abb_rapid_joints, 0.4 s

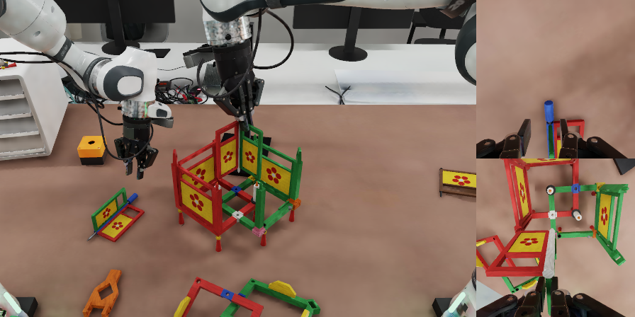R joints 95 17 -41 -88 15 86 8, 257 -26 357, -19 -19 -96, 70 -71 0, 7. L joints -4 24 -26 -121 13 126 -11, 434 287 83, -23 13 -97, -46 -89 -1, 34. Camera -502 0 817, 81 -1 -59, 0 -100 1
T_ROB_R: MoveAbsJ [94.8,17.5,-40.9,-88.2,15.0,86.1,8.1], vmax, fine, tool0;
T_ROB_R: g_MoveTo 7.2;
T_ROB_L: MoveAbsJ [-4.3,23.6,-26.3,-120.6,13.1,125.7,-10.8], vmax, fine, tool0;
T_ROB_L: g_MoveTo 34.0;

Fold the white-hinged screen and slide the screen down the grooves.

T_ROB_R: MoveAbsJ [94.7,17.7,-40.6,-88.9,15.2,86.6,6.7], vmax, fine, tool0;
T_ROB_R: g_MoveTo 0.0;
T_ROB_L: MoveAbsJ [-4.1,23.4,-26.4,-120.9,12.5,125.8,-10.5], vmax, fine, tool0;
T_ROB_L: g_MoveTo 34.2;
